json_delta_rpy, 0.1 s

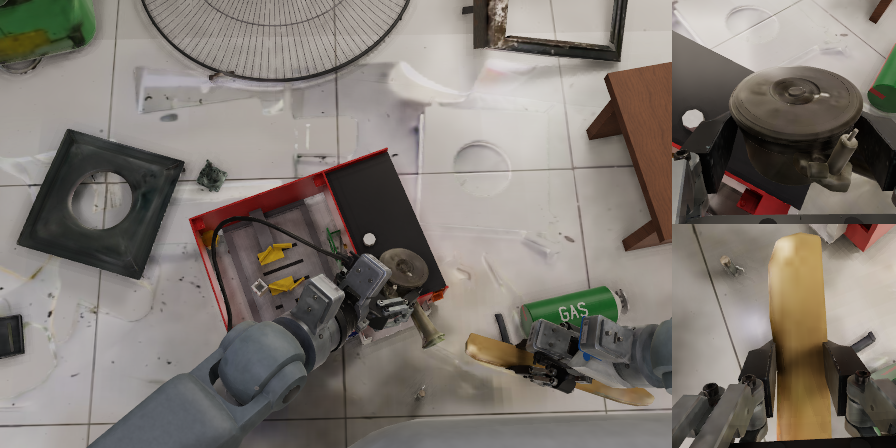R 223 -201 117, 10 48 -87, 95 -30 -6, 29. L 338 -35 181, 50 -61 -62, -67 -72 17, 68. Camera 105 62 1183, 30 -1 -96, -2 -100 0

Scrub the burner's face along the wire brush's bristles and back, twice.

{"right": {"position": {"x": -4.9, "y": -1.9, "z": -7.6}, "rotation": {"roll": -0.1, "pitch": -0.1, "yaw": 0.6}, "grip": 0.00}, "left": {"grip": 0.27}}
